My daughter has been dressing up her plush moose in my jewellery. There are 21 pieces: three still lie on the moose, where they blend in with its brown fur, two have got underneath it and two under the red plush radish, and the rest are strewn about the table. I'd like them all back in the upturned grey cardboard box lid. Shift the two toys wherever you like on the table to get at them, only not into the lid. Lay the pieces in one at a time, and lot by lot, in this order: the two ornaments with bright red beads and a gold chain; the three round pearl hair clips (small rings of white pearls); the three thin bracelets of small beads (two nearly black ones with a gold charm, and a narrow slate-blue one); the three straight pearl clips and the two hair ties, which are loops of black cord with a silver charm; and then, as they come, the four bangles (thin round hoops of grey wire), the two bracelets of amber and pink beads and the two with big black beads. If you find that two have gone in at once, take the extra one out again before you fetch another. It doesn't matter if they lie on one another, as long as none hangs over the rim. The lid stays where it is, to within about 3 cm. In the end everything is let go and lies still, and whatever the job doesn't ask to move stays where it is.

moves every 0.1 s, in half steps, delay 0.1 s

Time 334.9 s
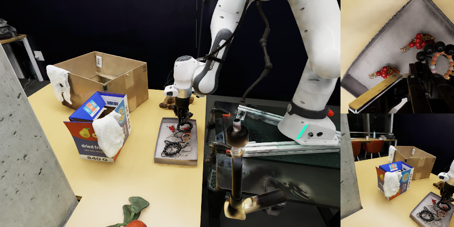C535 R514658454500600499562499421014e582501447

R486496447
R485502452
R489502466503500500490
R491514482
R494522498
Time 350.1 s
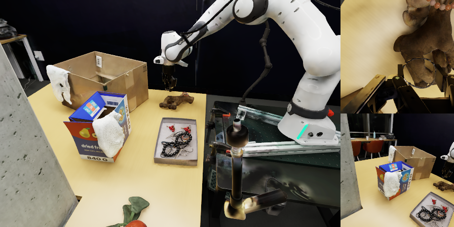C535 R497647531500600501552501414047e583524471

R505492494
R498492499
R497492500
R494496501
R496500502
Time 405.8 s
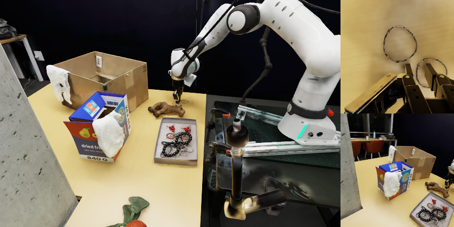C535 R512671532502600498464499407025e580532471

R495504503
R497504500
hold
hold
hold
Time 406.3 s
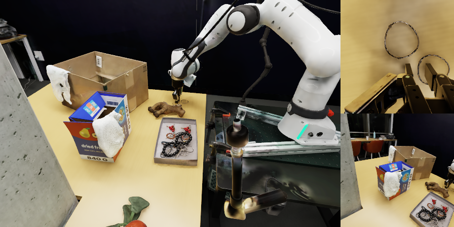C535 R511671533500600500465500406025e580532471

R503502497
R504502498
R504502498498500499475
R504502498498500499475
R504502498498500499478
R506502499498500499487
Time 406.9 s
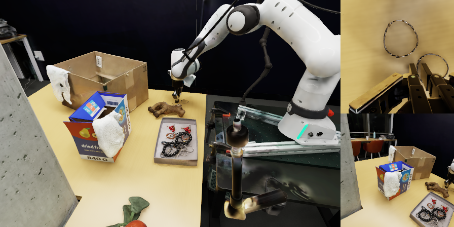C535 R511671533500600500465500406008e580532471

R507502501
R507502501
R507502501
R507502501
R507502501
R507502501
R507502501
R507502501
R507502501
R507502501
R507502501
R507502501
R507502501
R507502501
R507502501
R507482501
R507462501
R507420501
R503380497
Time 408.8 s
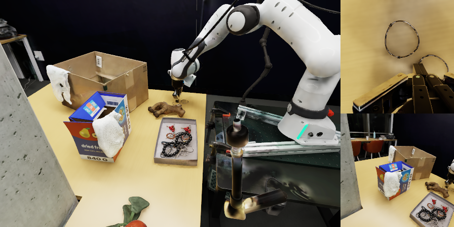C535 R511670534500600501465501406003e580531471

R505366458
R513366418
R518402386
R522436368
R523462367496502499498
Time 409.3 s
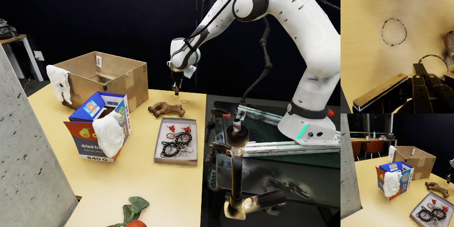C535 R510654528500600501467501406003e582519466

R520474398
R518476404
R515474404
R512472396
R509470412
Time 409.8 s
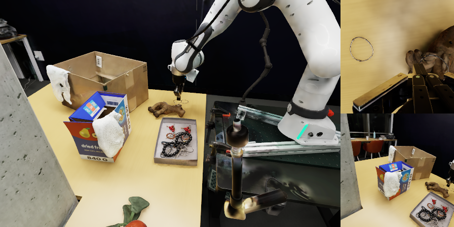C535 R512654510501600499468500405003e582510459

R509470409
R510470408502502501498
R510470398
R508470417
R508470414
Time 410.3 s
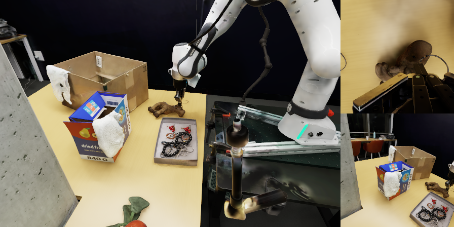C535 R513654496501600499468500405003e582505454

R509470412
R511472404
R508472419
R509472415
R509472412
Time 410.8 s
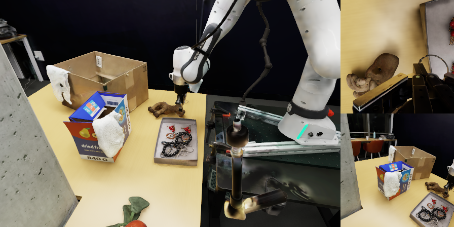C535 R514654479501600499469500405003e581501446

R510472405
R509472422502502501498
R508472417
R508472414
R508472404502502504498
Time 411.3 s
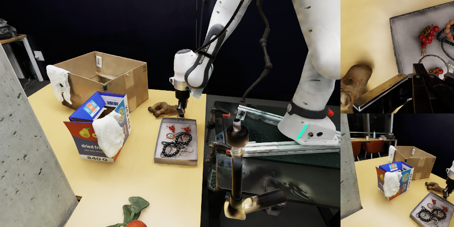C535 R515653465502600499469500405003e581498440

R507474421
R508474417
R509472415
R508472404502502501498
R507474421
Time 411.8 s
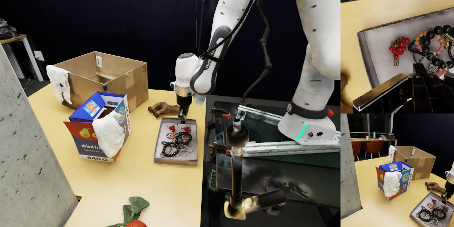C535 R516653450501600499469500405003e581496434

R505474417
R507474415
R507474408500502503498
R508476424
R506476420
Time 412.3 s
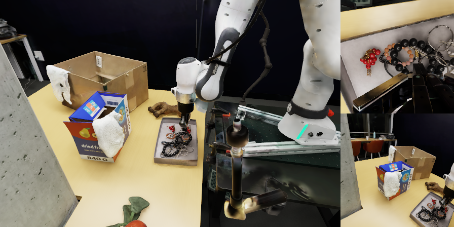C535 R517653434502600500470500405003e581494427

R507478415
R507478405
R506478420
R505502440
R503520461
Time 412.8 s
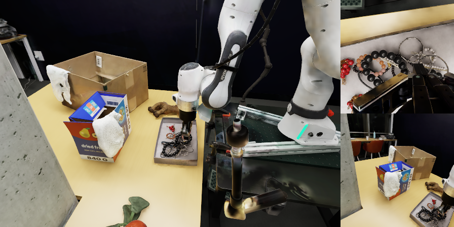C535 R518653420501600500470500404003e580494420

R503534474
R499532482
R496534486
R490530490
R486526492
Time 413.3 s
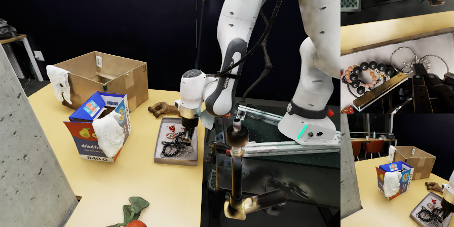C535 R520659416501600499470500405003e577497418

R485520493
R482518493
R482516493
R483516492
R483514492
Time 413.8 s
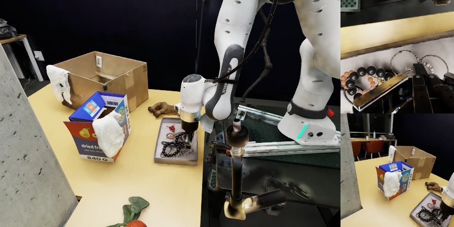C535 R521664417501600499470500405003e574500418

R483512492
R483508492502502501515
R483502492502502501515
R483498492500502503513
R485496490
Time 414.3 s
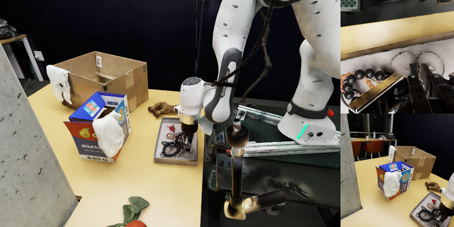C535 R520666417501600499470500405015e573502418

R486496492
R486496492
R489496491
R492498494
R497498495
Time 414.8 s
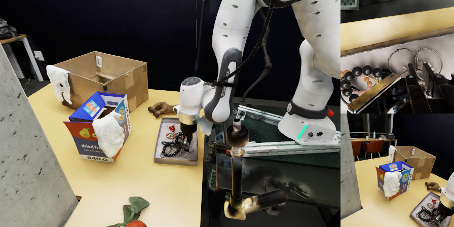C535 R519666416500600500470500405017e573502418

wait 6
R502482510
R502464520
R504434547500498500500
R506406572
R516404592500494497500
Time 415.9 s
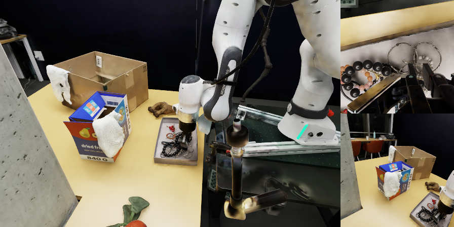C535 R517663418499600500469499405017e574501419

R523410598500490497500
R529426598500490497500
R530448565499490494500
R531464564499490494507
R527474565498490496507
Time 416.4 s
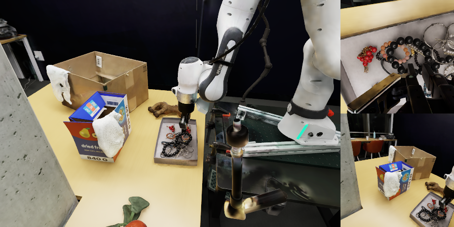C535 R516651435498600501470500405018e582493427

R526480580498490496505
R524482566498492496500
R522482572498490496500
R515482574498490496500
R511482586498488496500
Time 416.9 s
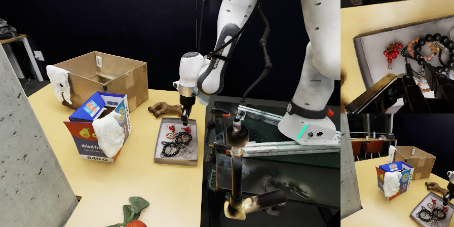C535 R519651448499600501473500404025e584493433

R509484569498490496500
R509488572497490497500
R509490574497490497500
R509494584497490497500
R507496567498492496500
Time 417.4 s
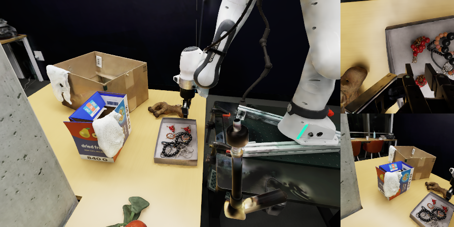C535 R520649463499600501476501403025e586493439

R506500572498492496500
R504502575497490497500
R505502586497490497500
R505502571497490497500
R505502573497492497500
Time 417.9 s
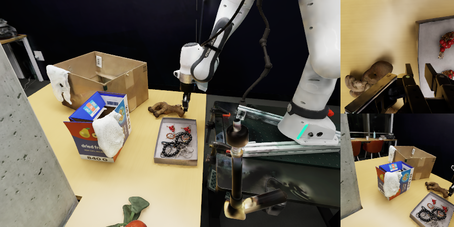C535 R521648477499600501478501402025e588494445

R504502575497490497500
R503502585497490497500
R503502567497490497500
R502502571497490497500
R501502575495490496500
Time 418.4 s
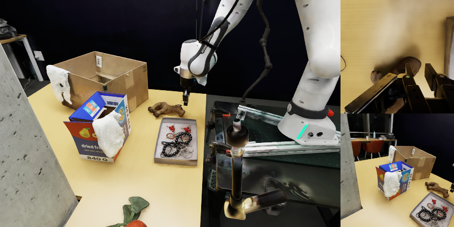C535 R522648492499600502481501402025e589497452

R502502587495490496500
R500502570497492497500
R502504574496492499500
R501508575496492499500
R502508587496490499500
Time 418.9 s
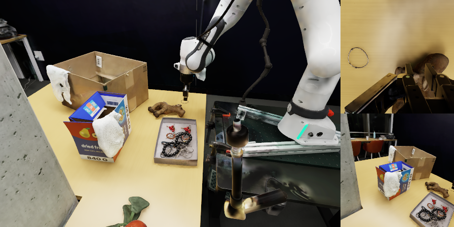C535 R522648505499600502483502401025e589500457

R502508568496492499500
R500516570496494499500
R499524571496494499500
R497528574496494499500
R499548568496494499500
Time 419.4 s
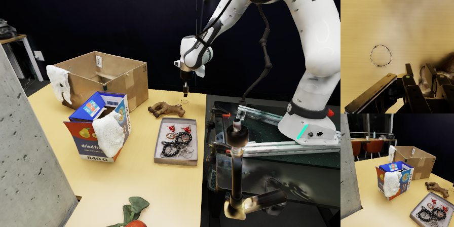C535 R523650519499600502485502401025e590506463

R499562558496496499500
R498554537494496498500
R496556525496496499500
R495552519496494499500
R496536515497494500500
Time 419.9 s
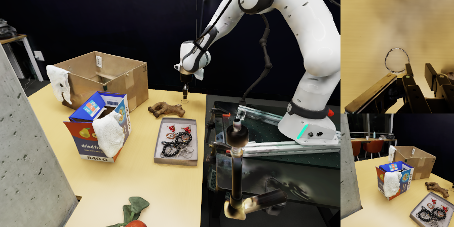C535 R524658527500600501485501401025e588514469

R496534515
R499530514
R497522513
R498522512
R498522512
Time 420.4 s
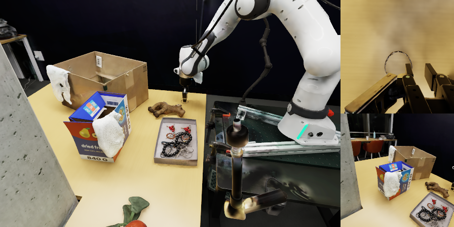C535 R523665528500600500485500401025e586519471

R498518512
R498518512
R500516513
R500516513
R500514513
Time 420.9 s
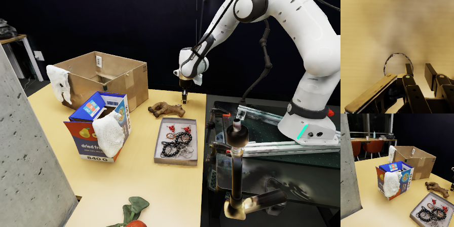C535 R523668528501600500485500401025e585522472

R500514513
R500512510
R500510510
R500508510
R500506510
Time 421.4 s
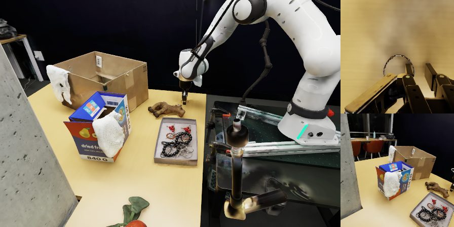C535 R523670528500600500485500401025e585524473

R501504511
R501504511
R501502511
R501502508
R501502506
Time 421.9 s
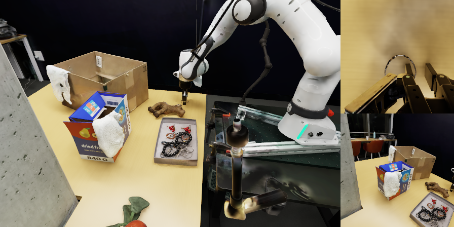C535 R523671529500600500486500401025e585524473

hold
hold
hold
hold
R498502499498502499476
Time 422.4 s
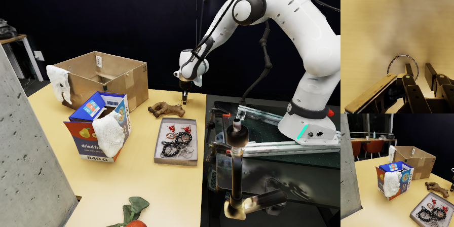C535 R523671530500600500487500401025e585524473

R498502499498502499476
R500502497498502499479
R501502496498502499488
R503502497
R503502497
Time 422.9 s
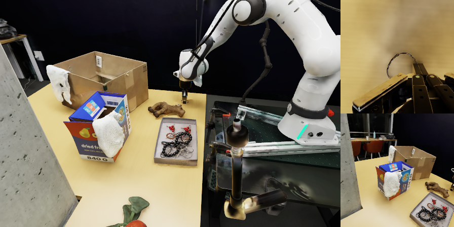C535 R523671530500600500487500401003e585525473

R503502497
R503502497
R503502497
R503502497
R503502497
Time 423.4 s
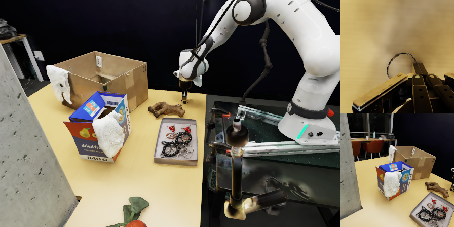C535 R523671530499600500487500401003e585525473

R503502497
R503502497
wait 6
R503482497
R503462497
R501420496
R499380494
R497362456
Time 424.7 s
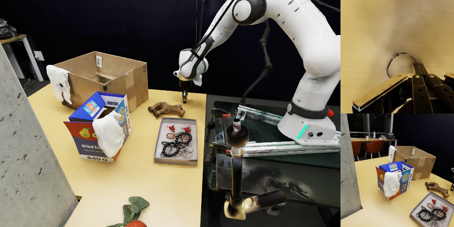C535 R523670529501600499487499401003e585524473

R499360415
R503394384
R509428371
R511454375
R512466412
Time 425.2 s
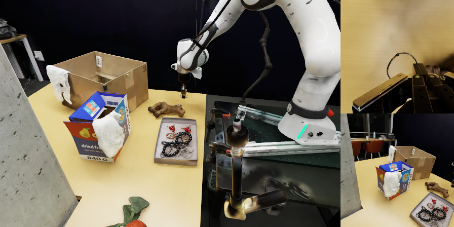C535 R520654516502600498487498401003e587510465

R508470419503500505497
R507470421505500507497
R503468410505500507497
R502466424505500507497
R500464420505500507497
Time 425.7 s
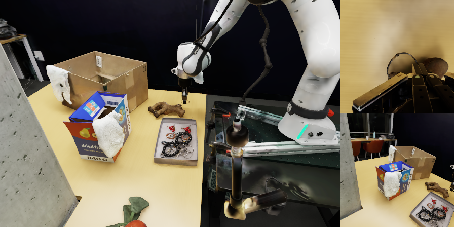C535 R521655500503600497487498401003e586505458

R500464418505500507497
R499464409505500507497
R501466426505500507497
R499466422505500507497
R498466419505500507497
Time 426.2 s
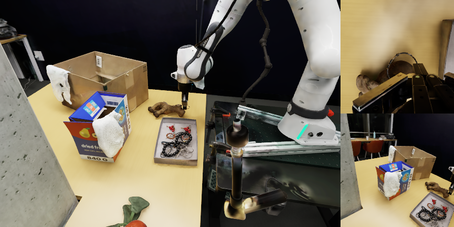C535 R520655485503600497487498401003e585501452

R498466411505500507497
R499466428505500507497
R499466425505498507497
R499466422507498508497
R499466412507498508497
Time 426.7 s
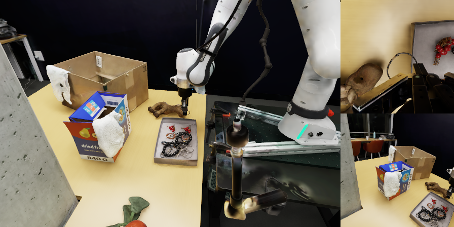C535 R519654471503600497486498401003e583498446

R500468430505498507497
R499466428505498507497
R499466428505498507497
R498468416507500508497
R500468430507498508497
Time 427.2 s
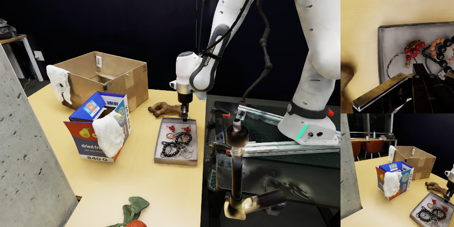C535 R519654456504600498486498401003e582497439

R499468428505498507497
R499468425505498507497
R498468419504498508497
R499470435504498508497
R498470429504498508497
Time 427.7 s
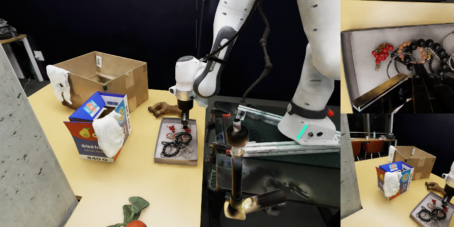C535 R518654441504600498486499401003e581495432

R498470423504498508497
R496470412504498508497
R497470431504498508497
R497472428504498508497
R498476426504498508497
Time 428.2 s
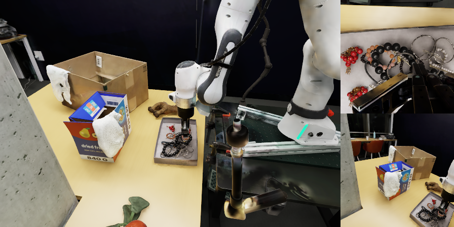C535 R517654427504600498486499401003e580495426

R497480418504498508497
R496480435502498510497
R496500448502498510497
R496518466502498510497
R496530476502498507497
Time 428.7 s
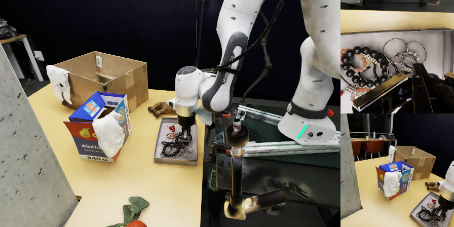C535 R517654412503600499486499401003e579495419

R494528482502498507497
R490526487502496507497
R485522493501496508497
R483518496501496508497
R481514498501498508497
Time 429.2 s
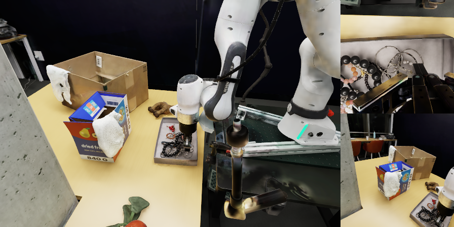C535 R519661410504600499486500401003e575499417

R481512498501496508497
R481510498501496508497
R483508496501496508497
R483506496501496508497
R483504496501496508497
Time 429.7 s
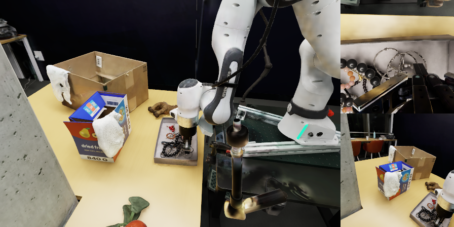C535 R519666410504600499486500401003e572503417

R484498495501496508515
R484494495501496508515
R484490495502496507513
R484488495502496507500
R484488495501498508500
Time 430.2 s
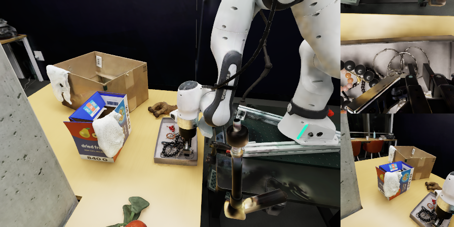C535 R519667410504600499486500401018e571504416

R485488496501498506500
R493490499
R497492500
R500492500
R502494501
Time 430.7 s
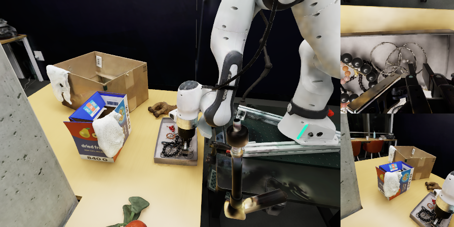C535 R516667410501600500487500401018e571504416

R502494501
R503494500
R504496501
R506498499
R507498501
R507498501
R507498501
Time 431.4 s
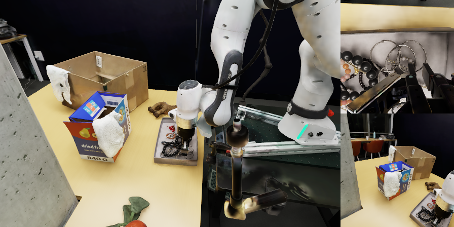C535 R516666410500600500487500401018e572504416

R504498501
hold
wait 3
R502480501
R502460501
R500424510
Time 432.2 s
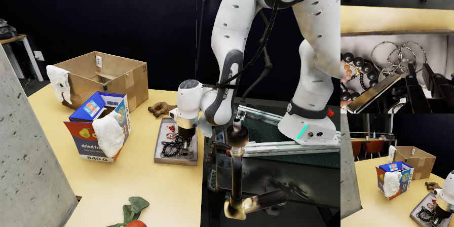C535 R516665410500600500487500401018e573502416

R498392519
R495370537
R496358553
R495360570497498500540
R493368582497496500540
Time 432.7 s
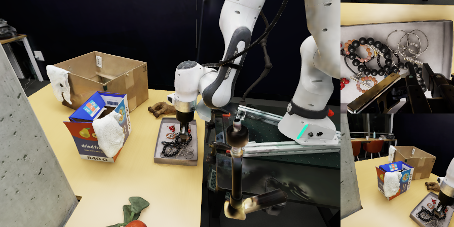C535 R514649414501600501486501401018e582492419

R492378586496496502540
R491388585494496501540
R492410568494496501540
R490428551494496501540
R487458523494496501533
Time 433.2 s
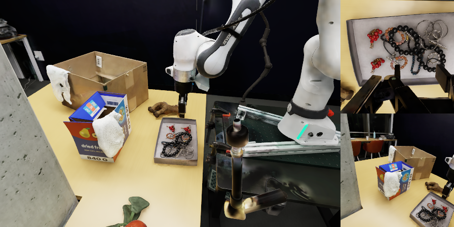C535 R513626433501600502485502401055e598481424

R485480503494496501525
R483496492494496501516
R483502489494496501508
R483502489494496501500
R483502489494496501500
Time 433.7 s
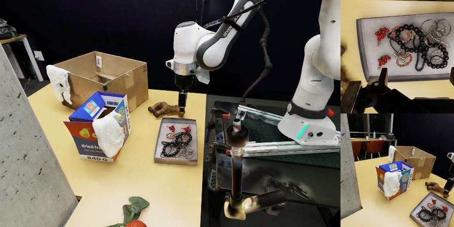C535 R513620437501600502486503401089e602479424

R483502492494498501500
R487504497
R492506501
R495508503
R496506502
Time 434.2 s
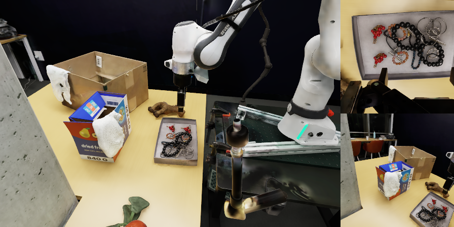C535 R512620435500600500487500401089e602479424

hold
hold
hold
hold
hold
